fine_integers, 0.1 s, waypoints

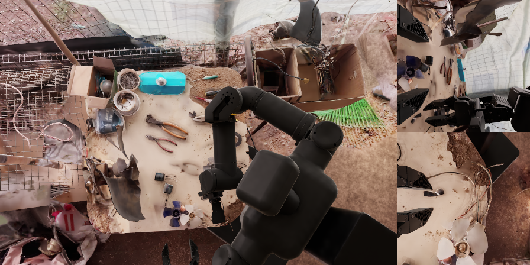R 157 117 59, -9 13 -99, 68 73 3, 35. L 159 315 198, 72 -66 -22, -70 -68 -22, 86. Camera 216 101 1418, 10 -13 -99, -80 -60 0
15719,11718,5926,-10893,-28010,-1347,3485,15914,31511,19762,19672,-10424,17281,8551

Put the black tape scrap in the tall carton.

14358,11202,4726,-9151,-28689,-710,3418,15932,31515,19765,19672,-10402,17302,8594
